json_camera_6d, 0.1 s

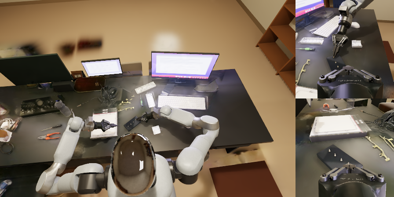R -95 182 1367, -81 27 52, 7 -84 54, 4. L -238 208 1214, 81 10 57, 27 81 -52, 0. Camera 1278, -2 -54 -84
{"right": {"position": [-0.095, 0.182, 1.367], "rotation": [-0.578, -0.479, -0.661, 0.073, -0.837, 0.543], "gripper": 0.004}, "left": {"position": [-0.238, 0.208, 1.214], "rotation": [0.517, -0.580, -0.629, 0.268, 0.808, -0.525], "gripper": 0.000}}

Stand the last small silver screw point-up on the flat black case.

{"right": {"position": [-0.094, 0.184, 1.373], "rotation": [-0.577, -0.478, -0.662, 0.072, -0.837, 0.542], "gripper": 0.002}, "left": {"position": [-0.238, 0.208, 1.214], "rotation": [0.518, -0.579, -0.630, 0.267, 0.809, -0.524], "gripper": 0.001}}
